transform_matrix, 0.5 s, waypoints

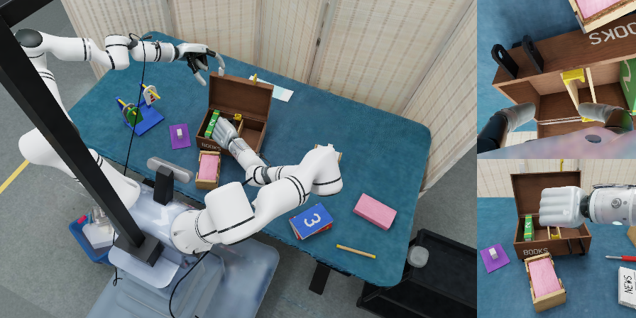R 413 -27 139, 55 -11 -83, 18 98 -1, 46, tips -3 89 129, -14 128 152, -15 87 76, -34 78 72, -51 80 66. L 489 84 325, -17 -89 -43, 98 -12 -15, 95, tips 6 67 144, 16 153 150, 21 87 84, 37 78 73, 54 80 67. Camera -237 -341 1155, 48 22 -85, 42 -91 1
right matrix: -0.813 0.178 0.555 0.413 0.143 0.984 -0.106 -0.027 -0.565 -0.007 -0.825 0.139; gripper: 0.046; thumb: -0.003 0.089 0.129; index: -0.014 0.128 0.152; middle: -0.015 0.087 0.076; ring: -0.034 0.078 0.072; little: -0.051 0.080 0.066
left matrix: -0.080 0.982 -0.170 0.489 0.444 -0.117 -0.888 0.084 -0.892 -0.147 -0.427 0.325; gripper: 0.095; thumb: 0.006 0.067 0.144; index: 0.016 0.153 0.150; middle: 0.021 0.087 0.084; ring: 0.037 0.078 0.073; little: 0.054 0.080 0.067

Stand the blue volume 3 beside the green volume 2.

right matrix: -0.829 0.280 0.484 0.388 0.234 0.960 -0.154 -0.082 -0.508 -0.014 -0.861 0.132; gripper: 0.059; thumb: -0.004 0.088 0.131; index: -0.014 0.130 0.152; ring: -0.034 0.079 0.072
left matrix: 0.082 0.972 -0.218 0.483 0.465 -0.231 -0.855 0.077 -0.882 -0.031 -0.471 0.320; gripper: 0.100; index: 0.017 0.152 0.150
